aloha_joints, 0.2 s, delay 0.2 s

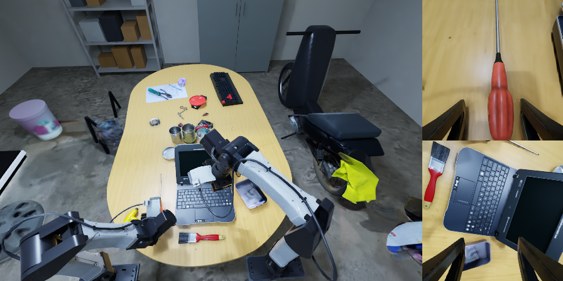R joints 40 90 98 -79 -4 -70, 247 -86 255, 20 27 -94, 91 31 28, 60. L joints -58 86 23 -3 -43 -54, 230 160 20, 74 10 -67, 12 -99 -2, 61. Camera -110 -66 873, 67 -3 -75, -5 -100 0
[-1.006, 1.499, 0.408, -0.049, -0.750, -0.946, 0.62, 0.697, 1.574, 1.706, -1.372, -0.078, -1.215, 0.61]

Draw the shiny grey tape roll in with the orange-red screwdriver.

[-0.997, 1.506, 0.404, 0.009, -0.724, -0.922, 0.19, 0.697, 1.574, 1.709, -1.373, -0.078, -1.217, 0.61]
